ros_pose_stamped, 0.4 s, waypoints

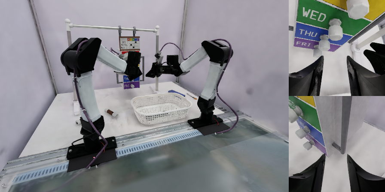R 398 -104 207, 75 66 -8, 66 -75 -2, 37. L 358 14 218, 96 -17 -22, -5 -89 46, 39. Camera -499 243 456, 86 -30 -40, -33 -94 0
right_pose: {position: {x: 0.3980, y: -0.1040, z: 0.2067}, orientation: {x: -0.689, y: -0.252, z: -0.633, w: 0.247}}
right_gripper: {position: 0.0366}
left_pose: {position: {x: 0.3576, y: 0.0145, z: 0.2175}, orientation: {x: 0.772, y: 0.121, z: 0.590, w: 0.205}}
left_gripper: {position: 0.0386}

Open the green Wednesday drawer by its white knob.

right_pose: {position: {x: 0.4146, y: -0.1047, z: 0.2304}, orientation: {x: -0.657, y: -0.269, z: -0.654, w: 0.259}}
right_gripper: {position: 0.0367}
left_pose: {position: {x: 0.3646, y: 0.0201, z: 0.2337}, orientation: {x: 0.749, y: 0.159, z: 0.609, w: 0.209}}
left_gripper: {position: 0.0395}
